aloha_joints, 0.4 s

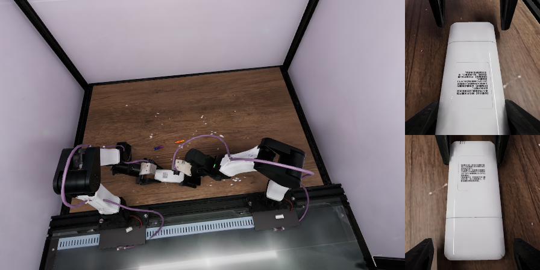R joints 63 96 38 9 -11 -14, 147 54 27, 12 66 -74, 99 -16 2, 70. L joints -3 96 30 -34 57 104, 166 160 15, -13 -82 -56, -99 17 -2, 53. Camera -145 -25 921, 48 -3 -88, -11 -99 -2
[-0.047, 1.682, 0.523, -0.595, 0.989, 1.810, 0.55, 1.099, 1.676, 0.666, 0.156, -0.197, -0.245, 0.73]

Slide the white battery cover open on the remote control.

[-0.047, 1.686, 0.524, -0.608, 0.962, 1.818, 0.12, 1.099, 1.724, 0.683, 0.205, -0.205, -0.242, 0.72]
